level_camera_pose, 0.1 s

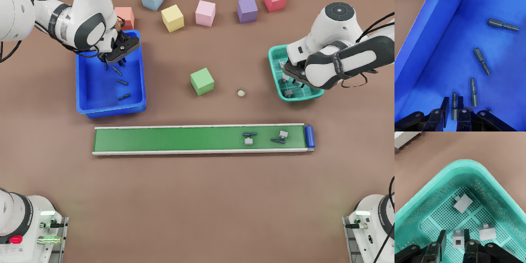R 336 1005 545, 0 100 -2, -84 1 54, 26. L -294 1004 635, 0 100 0, -77 0 -63, 13. Camera 1038, -2 94 34, 100 2 0
R584751386500600498416501554026 L427751409500600500423500437013

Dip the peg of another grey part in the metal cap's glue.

R583754388500600500415500553000 L427751409500600500423500437014
